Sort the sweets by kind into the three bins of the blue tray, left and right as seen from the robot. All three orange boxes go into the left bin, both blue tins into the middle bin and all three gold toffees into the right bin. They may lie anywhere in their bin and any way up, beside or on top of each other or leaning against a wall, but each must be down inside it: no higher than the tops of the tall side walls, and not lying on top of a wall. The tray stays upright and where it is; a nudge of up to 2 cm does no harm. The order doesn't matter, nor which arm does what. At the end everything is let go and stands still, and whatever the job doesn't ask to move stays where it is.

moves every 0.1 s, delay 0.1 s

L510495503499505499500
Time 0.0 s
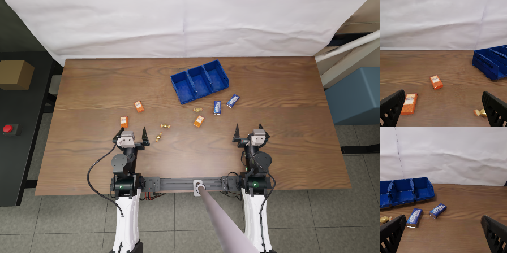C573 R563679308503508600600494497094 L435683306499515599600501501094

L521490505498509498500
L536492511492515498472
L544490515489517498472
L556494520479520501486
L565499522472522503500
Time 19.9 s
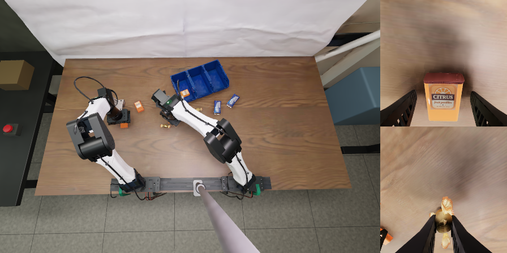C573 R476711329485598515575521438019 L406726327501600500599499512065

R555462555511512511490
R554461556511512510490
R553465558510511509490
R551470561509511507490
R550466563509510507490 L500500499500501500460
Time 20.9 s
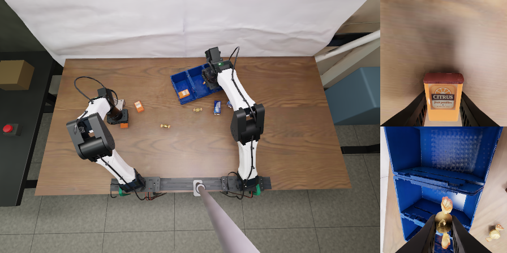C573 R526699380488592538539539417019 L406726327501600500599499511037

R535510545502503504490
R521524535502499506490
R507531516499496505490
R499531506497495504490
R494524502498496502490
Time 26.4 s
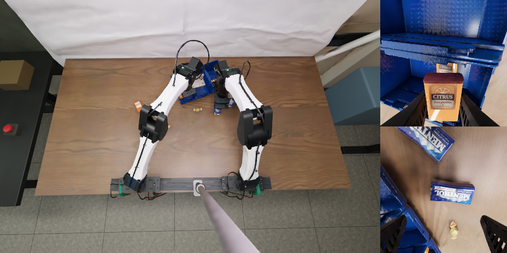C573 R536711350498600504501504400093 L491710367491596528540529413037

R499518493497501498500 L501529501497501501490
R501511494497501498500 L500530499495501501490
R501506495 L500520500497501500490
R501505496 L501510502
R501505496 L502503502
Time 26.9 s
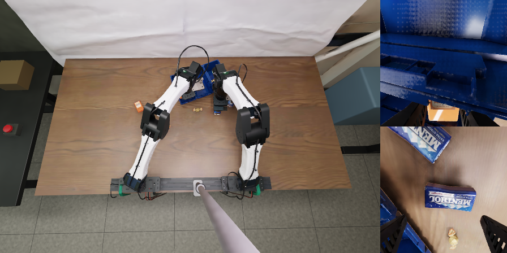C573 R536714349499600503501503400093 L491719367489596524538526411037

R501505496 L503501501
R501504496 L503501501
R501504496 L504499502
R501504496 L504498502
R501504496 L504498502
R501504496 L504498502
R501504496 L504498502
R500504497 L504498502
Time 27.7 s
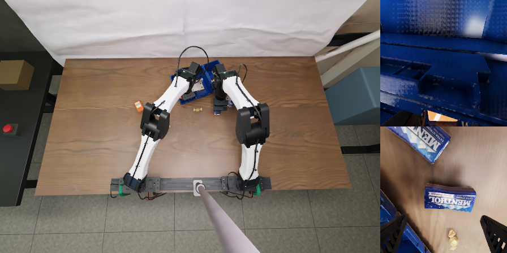C573 R536714349499600503500503400093 L490720367489597524538526411037

R500503497 L504498502
R500503497 L504498502
R500502498 L504498502
R501502497 L503498502
R501502498 L503498502
R501502498 L503498502
R501502498 L503498502
R500502498 L503498502
R501501498 L503498502
R501501498 L503498502
R500501498 L503498502
L503498502
R500501498 L503498502
L503498502
R506500498501505501500 L504499504501500499514
R512498497502510501500 L505499506502500499514
R511509497500509500500 L504496505502500499512
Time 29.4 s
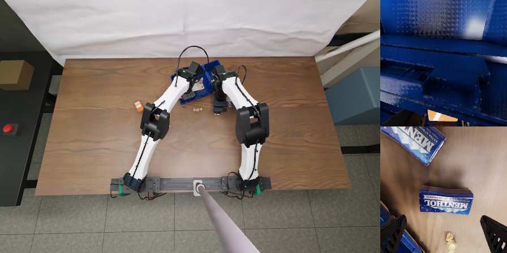C573 R536717348500600500499500400093 L491719368490596525538526411044

R508516500499506500500 L503494504502500499500
R506517503500504500500 L504480504504500498500
R506522502 L504466505506500497500
R503519502 L501451503505501497500
R500513504501501500500 L498436500504502497500
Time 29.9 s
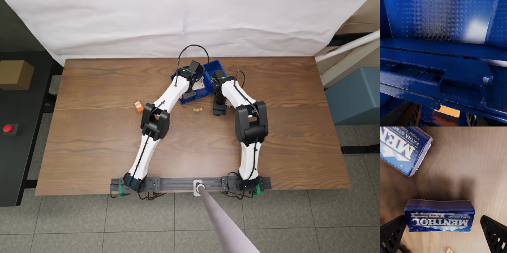C573 R537725346501600498494498400093 L491716368490596525538526411050

R500502506502501501460 L481429495503503497540
R500496506503500501460 L463432489500503498540
R501492507503500501460 L441442485498503499520
R500489508504500501460 L429455483497503498500
R500475510506499502460 L424472480495503498500
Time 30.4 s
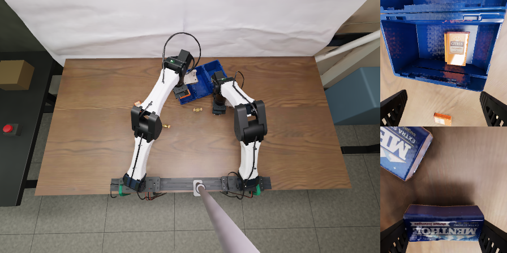C573 R537726347501600499493499400075 L479698365492597522537523410089

R500461511508498502490 L425483479494504497500
R495442515512495504490 L427491477494503497500
R491424519515492505490 L428494477495503496500
R479418537520486506490 L431495477497501495500
R470423549522481506490 L433495478498500495500
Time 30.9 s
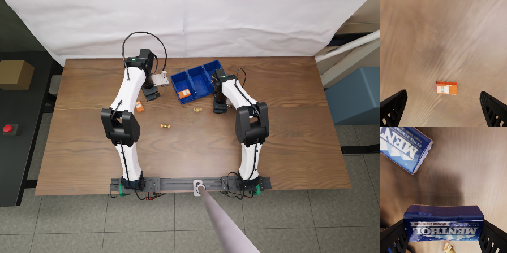C573 R536714349500600503497503400075 L441697357495599511542512410089

R458436560524476506490 L448509481497500499500
R452449564523473505490 L461523485495500503500
R450473566521474503490 L483527489495502502500
R450489565519474502490 L495526492495502501500
R464511552514479503490 L499529493495502498500
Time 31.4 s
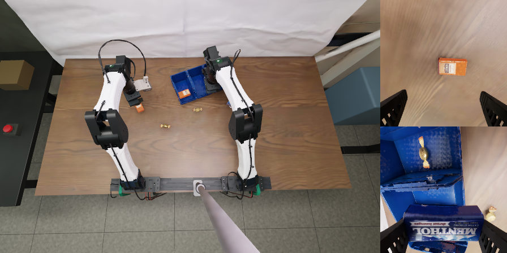C573 R519699375490595530524532408075 L426703354495600508544509411089

R477527541511482504490 L498533492494501497500
R489528524506488504490 L498532491494501496500
R492523512502491503490 L499528491494501495500
R495522503499495501490 L500519492496501496500
R494525502499497500490 L501512493497501497500
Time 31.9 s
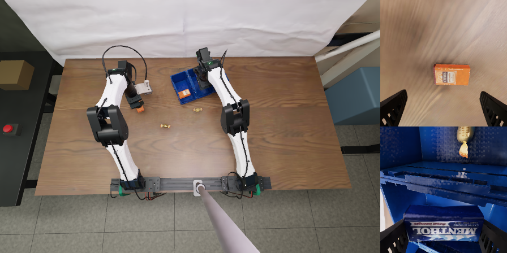C573 R512711384485592535535538415075 L425712353498600505544505410089

R495525501499498499490 L501508493497501498500
R498524500499499498490 L501506493497501498500
R498513501 L501506493497500499500
R498504502 L500506493497500499500
R498497504 L500506493497500499500
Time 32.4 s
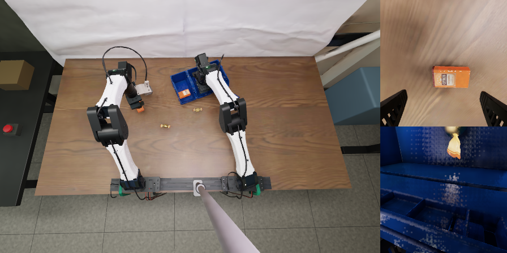C573 R512721383487594532537535414075 L426713353499600504543504410089

R499496504 L500507493497500499500
R499496504 L500506493497500499500
R499496504 L500506493497500499500
R499496504 L500506493497500499500
R499496504 L500506493497500499500
R499496504 L500507493497500499500
R499496504 L500506493
R499496504 L500505495
R499496504 L500503496
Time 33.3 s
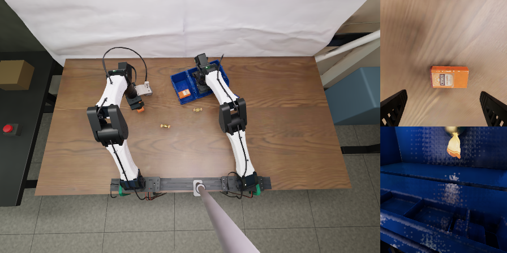C573 R512721384487594532537535414075 L426714352499600503544503410089

R499496504 L500503496
R499496504 L500503496
R499496504 L500503497
R499496504 L501503496
R499496504 L501503497
R499496504 L500503497
R499496504 L500502497
R499496503 L500502497
R499497502 L500502497
R500497502 L500502497
R500497501 L500502497
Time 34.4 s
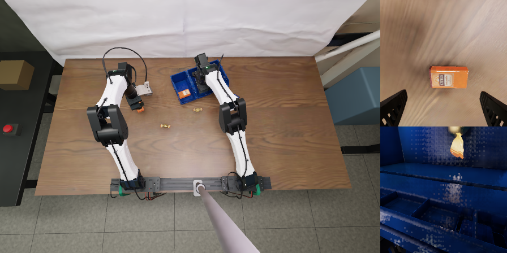C573 R512721384487593533536536414075 L426715352500600502544502410089

R500497501 L500502498
R500497501 L501502499
R500497501
R500497501
R500497501
R500497501
R499498503502499500514 L500498497501499500500
R499498504503499500514 L499496495503497500500
R499495504502500500512 L499508495501497500500
R500491501502500500500 L499516499500498500500
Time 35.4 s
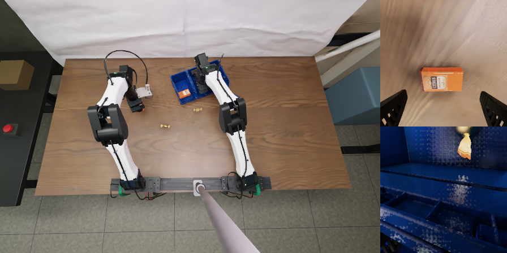C573 R511721386486593535537538415088 L426718349500600499544499410089

R499474503504500501500 L499516503
R498459504506500502500 L499519502
R503442504507496500500 L499518501
R507424504509492498500 L499513503500499500500
R517410502512477491506 L498503506502499500460
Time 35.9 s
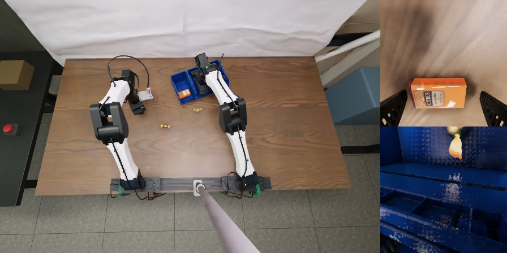C573 R512718383487594532540534415088 L426726349500600499544499410089

R527408495512463485506 L498496507503499500460
R539426488509452480500 L498490509504499500460
R548446484507445477500 L498488510505499500460
R549463482505442477500 L501473512507499502460
R547473477502439476500 L503459515509499503460
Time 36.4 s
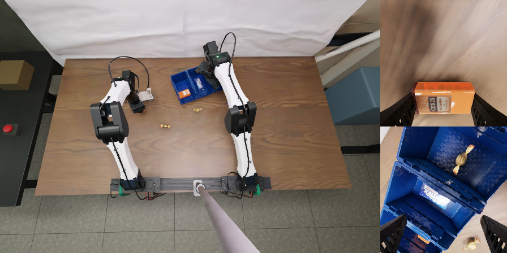C573 R523699378490595528580524445093 L426726349500600498544498410062

R545479476501438478500 L517444519511500503490
R545481476500437479500 L529431524513502504490
R546480475499437481500 L550424530517503504490
R547479474498437483500 L565425532519504504490
R549481475498438485500 L574440529517503503490
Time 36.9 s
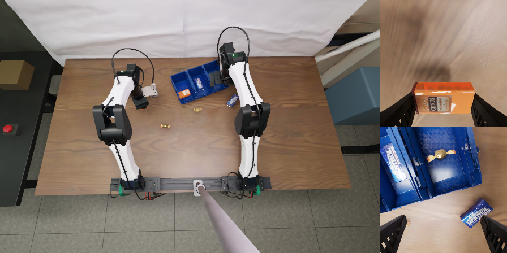C573 R543698367497599516598499522093 L439712352499600503539503408062

R551484475498440487500 L576453527515501503490
R545494477499447492500 L576456526515498502490
R538503480499454497500 L576460527515497501490
R521516488498468501500 L577470527514496500490
R507526493495480502500 L577477526513496499490
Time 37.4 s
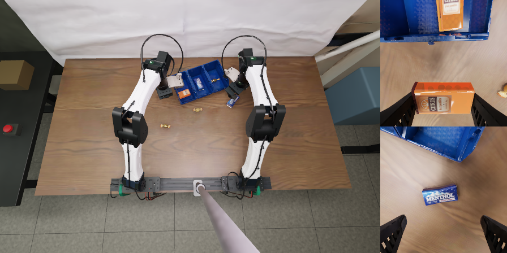C573 R561702359500600508571494570093 L469698360500599516533515407062

R496525497496489502500 L565494525513496500490
R492530498495494502500 L552509524513495501490
R492532495494497501500 L527521515508494503490
R492528495495499500500 L508525508503494504490
R494517495496499500500 L498524505500496503490
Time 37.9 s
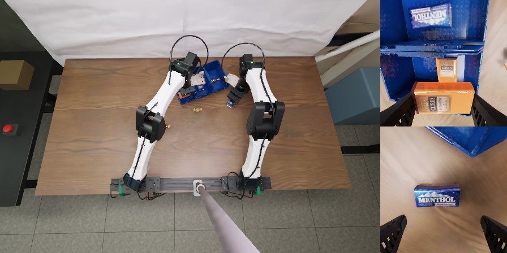C573 R562712359500600504562496579093 L493703366501597525532523408062

R496509496 L495526505498497502490
R497506497 L495526504498498501490
R498505497 L495523504498498500490
R497505497 L496512504
R497505497 L499503504
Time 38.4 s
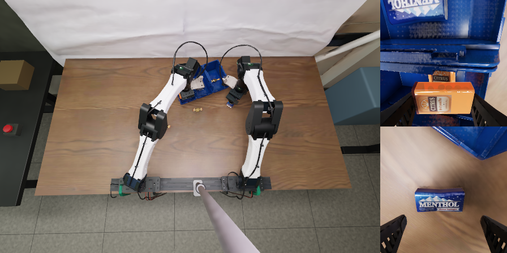C573 R562714358501600503561497579093 L491715366498598520534519408062

R497505497 L500498504
R497505497 L501497504
R497505497 L501497504
R497505497 L500497504
R497505497 L500497504
R497505497 L500497504
R497505497 L500497504
R497505497 L500496504
R498503498 L500497504
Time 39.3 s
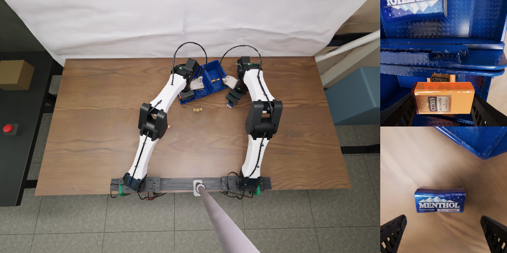C573 R562714358501600502561497579093 L491715366498598519534519408062

R498501498 L500497504
R498501498 L500496504
R498501498 L500496505
R498501498 L501496505
R498501498 L501496505
R498501498 L501496505
R498501498 L501496505
R498501498 L501496505
R498501498 L501496505
R498501498 L501496505
R499501498 L500496505
R498501498 L500496505
R499501498 L501496505
R499501498 L500496504
R497508497498502501500 L502499507503499499514
R494515497497503501500 L503502509504499499514
R495520496497503501500 L502499508504499499512
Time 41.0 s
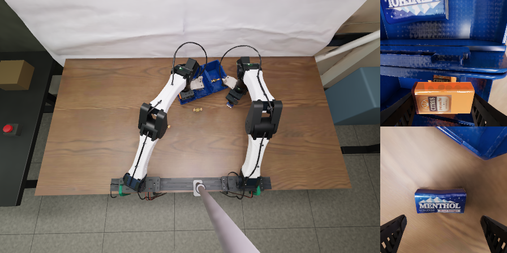C573 R561716358501600501561498579093 L492715367499598522534521408074

R496522497498503501500 L501495505
R498521498498502501500 L500481504504499499500
R498521498498502501500 L501466506506499498500
R498518500 L494455502506498498500
R498515501 L488444499507497497500
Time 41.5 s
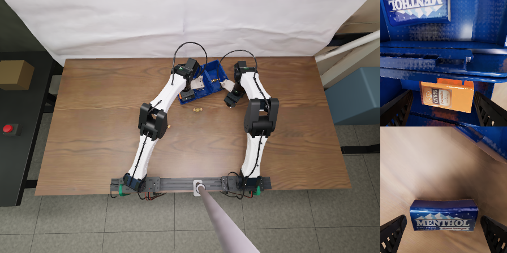C573 R561723357501600499562500579093 L492715367499598521534520408075

R498505503501502501460 L467437494509494495520
R498497505503502501460 L449433488511490494520
R498491506504502501460 L434441483511487494510
R498488507504502501460 L428452479511485494500
R498475508506500501460 L427466475509484495500
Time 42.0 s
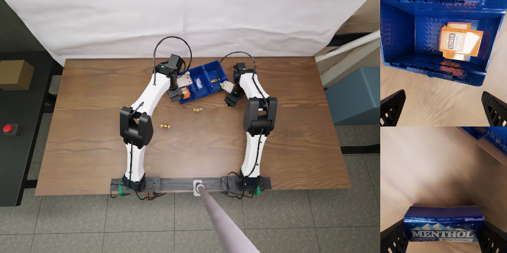C573 R561726357501600498562501578075 L470699361500596528547524415093

R498461510508498501490 L428474473508484495500
R493445511511494502490 L429476474509483495500
R488430514514489502490 L429476474510482495500
R474415523520479502490 L429473474511481496500
R461408529524471502490 L429471473511480497500
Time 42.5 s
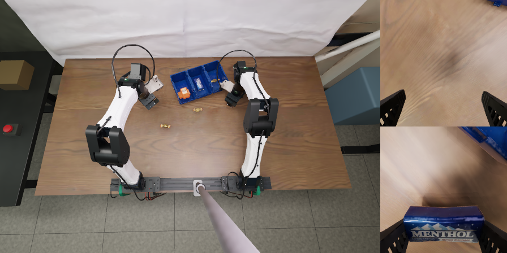C573 R558717358501600501556498583075 L437696349497594534569526433093

R446426535524462501490 L431470473511480498500
R437445537522457500490 L432471473510480498500
R432458537522455498490 L441475477509482499500
R431463540523454498490 L448480481508484500500
R431475539520457497490 L465483487507488501500
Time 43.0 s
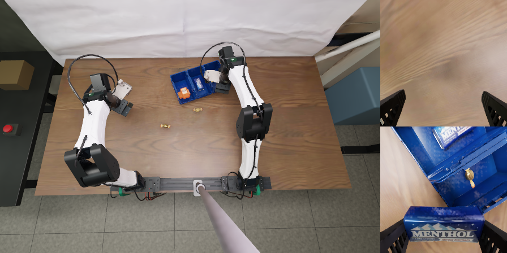C573 R534698372495596528507472596076 L409690338488592538586529458093

R432483538519459496490 L475484491506490501500
R443495534516466500490 L487496495503495500500
R454503529513471504490 L492507498500497499500
R474514517505481503490 L497507499
R489523508500489501490 L499504500
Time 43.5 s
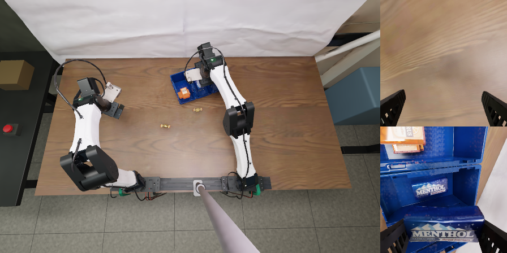C573 R512702384483591538468458585076 L402692336486592537589528465093

R495524504499496499490
R496523504500499498490 L499497501
R498522502499501497490 L499497501
R499524499498501496490 L498497501
R499516499499501497490 L499497500
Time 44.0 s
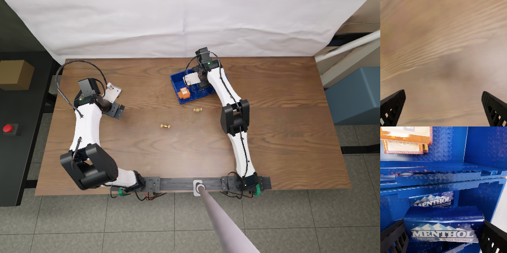C573 R512712385484592536464461585076 L402693336486592537589527464093

R499507500 L499497500
R500500502 L500497501
R500498503 L500497501
R500498502 L500497501
R500498502 L500496501
